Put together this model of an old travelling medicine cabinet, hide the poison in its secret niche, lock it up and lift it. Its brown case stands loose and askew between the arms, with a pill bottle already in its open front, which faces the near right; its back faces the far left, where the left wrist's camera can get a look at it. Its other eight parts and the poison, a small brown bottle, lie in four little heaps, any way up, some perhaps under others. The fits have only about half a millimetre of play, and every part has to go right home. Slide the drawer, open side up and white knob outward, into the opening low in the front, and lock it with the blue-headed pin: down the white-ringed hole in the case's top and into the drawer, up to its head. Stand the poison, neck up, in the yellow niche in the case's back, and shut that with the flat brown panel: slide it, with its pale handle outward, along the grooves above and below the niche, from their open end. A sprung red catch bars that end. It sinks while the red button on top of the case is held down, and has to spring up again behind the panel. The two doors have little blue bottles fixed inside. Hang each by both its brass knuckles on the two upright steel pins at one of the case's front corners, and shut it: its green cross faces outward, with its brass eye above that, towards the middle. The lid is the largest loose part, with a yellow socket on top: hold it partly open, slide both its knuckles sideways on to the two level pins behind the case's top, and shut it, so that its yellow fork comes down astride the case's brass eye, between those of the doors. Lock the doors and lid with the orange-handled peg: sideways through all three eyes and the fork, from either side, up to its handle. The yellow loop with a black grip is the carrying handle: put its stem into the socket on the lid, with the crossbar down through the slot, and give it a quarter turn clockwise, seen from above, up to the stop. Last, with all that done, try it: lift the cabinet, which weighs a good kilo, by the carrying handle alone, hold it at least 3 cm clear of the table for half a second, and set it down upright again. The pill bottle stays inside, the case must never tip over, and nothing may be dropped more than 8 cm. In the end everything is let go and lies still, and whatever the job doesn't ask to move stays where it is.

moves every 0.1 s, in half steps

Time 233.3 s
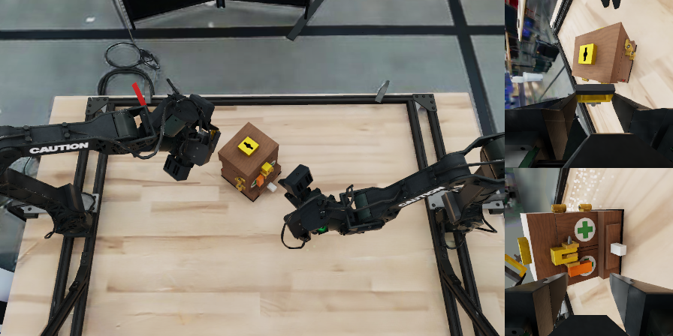C565 R519731345437550560535587465044 L478712368557572539465564432052

L522482497484474475490
L522482499484474475490
L520484497482474475490
L520484497482472475490
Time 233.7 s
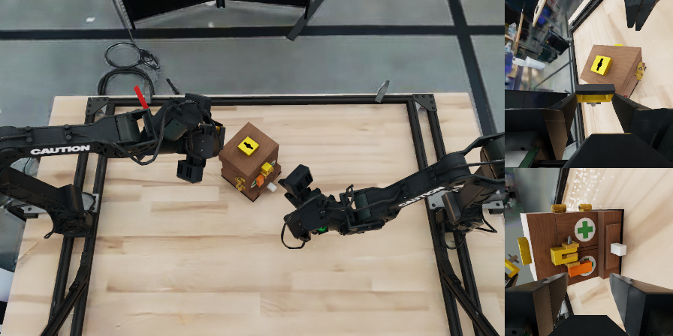C565 R519731345437550560535587465044 L482709368561567542489560421052

L520484497484472475490
L520486497484474475490
L522488497484474475490
L522488497481474474490
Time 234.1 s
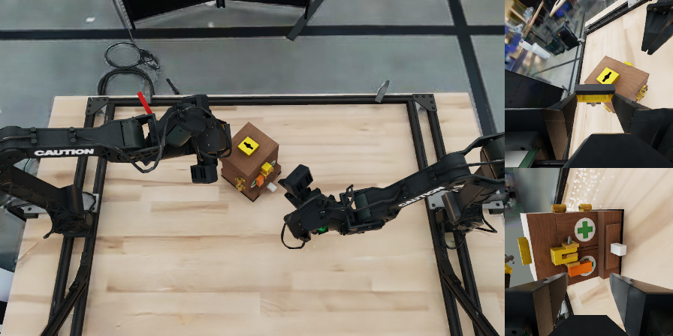C565 R519731345437550560535587465044 L486706367563561548515551415052

L520488497482474475490
L520490497482474475490
L520488499484472475490
L520490497484472475490
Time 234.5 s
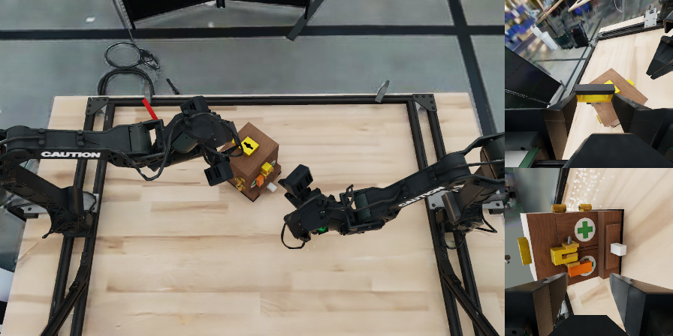C565 R519731345437550560535587465044 L490705367563557553539537415052

L520492497484474475490
L518494498484476477490
L512496499491484486490
L512494499491486486490
